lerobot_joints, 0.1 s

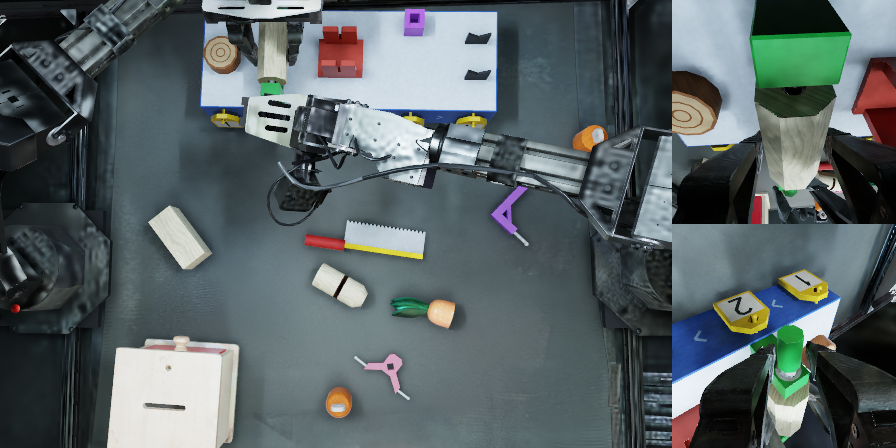R joints -19 27 -8 -11 33 -95, 214 99 115, 29 54 -79, 0 82 57, 23. L joints 45 38 -34 -13 97 -45, 296 96 109, -30 1 -95, -2 -100 0, 40. Camera -5 -37 868, 8 6 -99, 0 -100 -6
{"right_j1.pos": -18.6, "right_j2.pos": 27.2, "right_j3.pos": -8.1, "right_j4.pos": -11.2, "right_j5.pos": 33.2, "right_j6.pos": -94.9, "right_grip.pos": 37, "left_j1.pos": 45.2, "left_j2.pos": 37.8, "left_j3.pos": -33.5, "left_j4.pos": -13.1, "left_j5.pos": 96.8, "left_j6.pos": -44.7, "left_grip.pos": 65}

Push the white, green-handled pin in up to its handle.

{"right_j1.pos": -18.6, "right_j2.pos": 27.2, "right_j3.pos": -8.1, "right_j4.pos": -11.2, "right_j5.pos": 33.2, "right_j6.pos": -94.8, "right_grip.pos": 36, "left_j1.pos": 45.5, "left_j2.pos": 38.4, "left_j3.pos": -34.3, "left_j4.pos": -13.2, "left_j5.pos": 97.1, "left_j6.pos": -44.5, "left_grip.pos": 60}
